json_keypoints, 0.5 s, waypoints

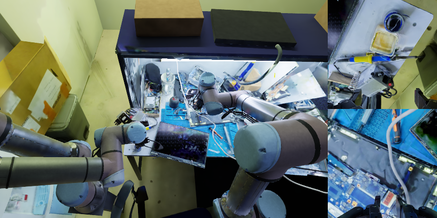R 526 -170 75, 13 -10 -99, -61 78 -16, 29. L 351 214 122, 53 23 -82, -40 92 0, 87. Camera -85 32 992, 54 3 -84, 8 -100 2
{"right": {"points": [510.5, -157.9, 193.3, 541.1, -188.8, 78.8, 511.5, -151.1, 71.0]}, "left": {"points": [287.5, 186.0, 219.9, 329.0, 262.6, 121.6, 372.2, 164.5, 121.8]}}

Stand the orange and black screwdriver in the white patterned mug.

{"right": {"points": [456.9, -204.0, 199.1, 445.1, -250.4, 86.4, 410.6, -216.2, 86.4]}, "left": {"points": [287.5, 186.0, 220.0, 328.9, 262.8, 121.6, 372.2, 164.5, 121.8]}}
